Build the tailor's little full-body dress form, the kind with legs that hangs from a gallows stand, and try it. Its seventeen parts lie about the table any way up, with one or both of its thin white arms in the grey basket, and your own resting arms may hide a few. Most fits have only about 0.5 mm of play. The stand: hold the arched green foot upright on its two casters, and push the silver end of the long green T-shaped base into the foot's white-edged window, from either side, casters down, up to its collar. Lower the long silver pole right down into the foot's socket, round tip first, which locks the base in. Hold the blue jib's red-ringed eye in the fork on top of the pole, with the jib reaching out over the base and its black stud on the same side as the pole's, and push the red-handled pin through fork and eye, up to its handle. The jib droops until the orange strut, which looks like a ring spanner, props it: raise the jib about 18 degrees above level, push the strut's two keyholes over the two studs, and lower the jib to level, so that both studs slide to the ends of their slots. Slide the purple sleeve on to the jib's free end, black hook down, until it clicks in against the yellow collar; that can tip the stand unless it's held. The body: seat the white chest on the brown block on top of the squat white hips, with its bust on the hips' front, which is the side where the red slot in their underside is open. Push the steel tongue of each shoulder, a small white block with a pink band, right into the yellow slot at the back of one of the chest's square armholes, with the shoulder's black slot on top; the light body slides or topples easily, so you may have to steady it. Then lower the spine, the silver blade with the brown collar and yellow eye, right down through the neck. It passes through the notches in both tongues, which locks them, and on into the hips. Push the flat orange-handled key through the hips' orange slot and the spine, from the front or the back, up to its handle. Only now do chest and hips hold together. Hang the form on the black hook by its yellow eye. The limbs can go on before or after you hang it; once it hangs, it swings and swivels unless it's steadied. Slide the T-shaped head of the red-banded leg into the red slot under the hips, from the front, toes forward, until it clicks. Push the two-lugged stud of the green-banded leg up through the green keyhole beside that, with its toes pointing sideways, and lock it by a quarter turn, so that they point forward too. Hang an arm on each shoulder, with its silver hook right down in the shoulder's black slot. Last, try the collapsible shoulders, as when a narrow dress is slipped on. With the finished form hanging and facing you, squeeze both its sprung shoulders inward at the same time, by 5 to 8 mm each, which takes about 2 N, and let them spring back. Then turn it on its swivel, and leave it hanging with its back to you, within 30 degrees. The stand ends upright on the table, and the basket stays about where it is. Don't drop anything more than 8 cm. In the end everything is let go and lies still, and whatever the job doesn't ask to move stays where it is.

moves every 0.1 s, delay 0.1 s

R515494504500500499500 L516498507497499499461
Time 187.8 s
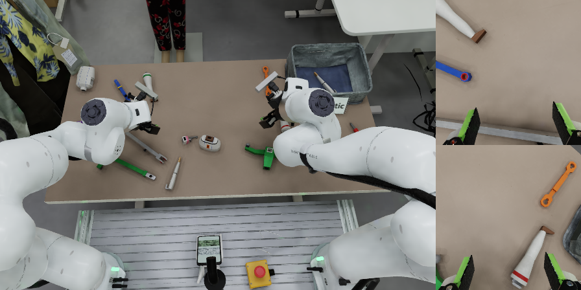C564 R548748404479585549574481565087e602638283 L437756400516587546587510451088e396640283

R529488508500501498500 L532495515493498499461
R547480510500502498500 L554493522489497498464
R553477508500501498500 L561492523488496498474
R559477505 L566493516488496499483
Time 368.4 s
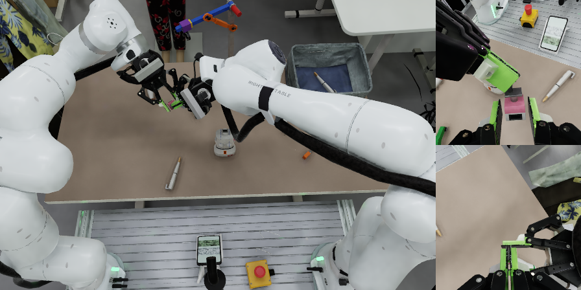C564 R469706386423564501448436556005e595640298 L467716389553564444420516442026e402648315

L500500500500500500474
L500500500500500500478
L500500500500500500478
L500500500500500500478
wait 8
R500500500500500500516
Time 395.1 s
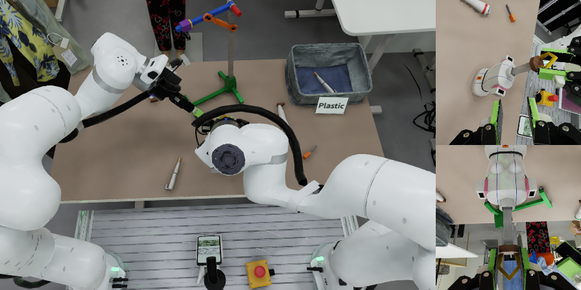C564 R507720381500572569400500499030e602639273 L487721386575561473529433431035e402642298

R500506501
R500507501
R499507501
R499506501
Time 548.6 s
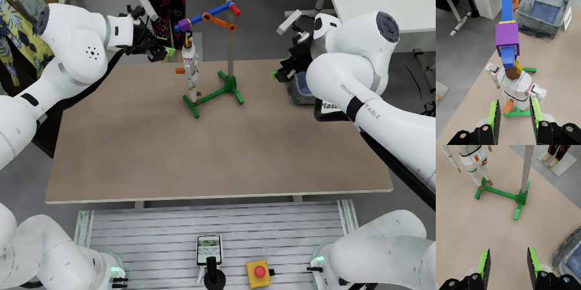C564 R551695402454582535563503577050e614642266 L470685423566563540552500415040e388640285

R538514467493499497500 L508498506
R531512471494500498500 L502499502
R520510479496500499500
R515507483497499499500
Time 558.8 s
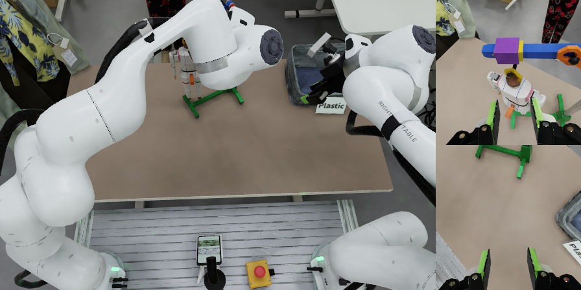C564 R567701388458587526563508577050e619647255 L488681419451562561578500562042e422649309

hold
hold
hold
hold
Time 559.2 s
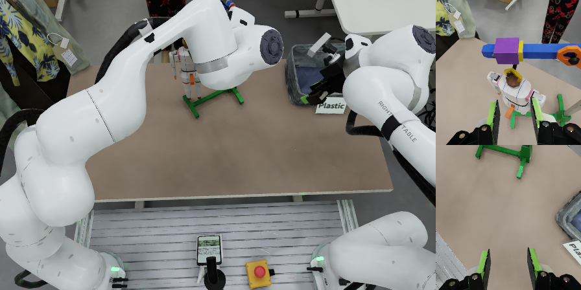C564 R567701388458587526563508577050e619647255 L488681419451562561578500562042e422649309

done
